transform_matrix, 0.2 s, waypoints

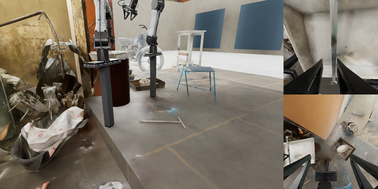R 273 -349 696, 48 0 -88, 2 -100 1, 98. L 205 27 447, -4 5 -100, 14 -99 -6, 35. Camera -615 963 495, 47 -82 -32, -87 -50 -2
right matrix: 0.877 0.018 0.480 0.273 0.019 -1.000 0.003 -0.349 0.480 0.006 -0.877 0.696; gripper: 0.098
left matrix: 0.989 0.143 -0.044 0.205 0.145 -0.988 0.051 0.027 -0.036 -0.057 -0.998 0.447; gripper: 0.035

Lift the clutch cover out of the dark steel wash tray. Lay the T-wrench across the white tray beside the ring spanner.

right matrix: 0.877 0.018 0.481 0.273 0.019 -1.000 0.003 -0.349 0.481 0.006 -0.877 0.696
left matrix: 0.999 0.045 -0.014 0.188 0.045 -0.999 0.009 0.026 -0.013 -0.010 -1.000 0.480; gripper: 0.036
